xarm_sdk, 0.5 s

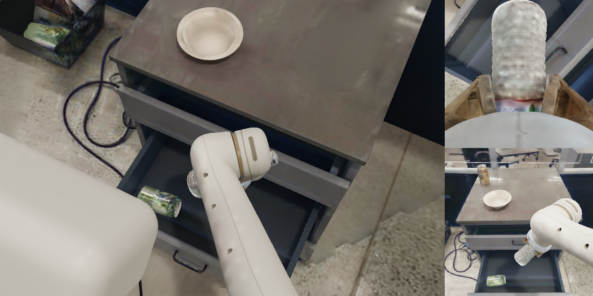R 449 -82 -44, 28 14 -95, 71 64 30, 67. Camera 43 -254 917, 42 19 -89, 42 -91 0
arm.set_servo_cartesian([448.6, -81.9, -44.3, 162.3, 4.3, 130.5])
arm.set_gripper_position(336)

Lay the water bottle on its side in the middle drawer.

arm.set_servo_cartesian([446.0, -96.7, -116.5, 164.0, -5.0, 126.0])
arm.set_gripper_position(288)
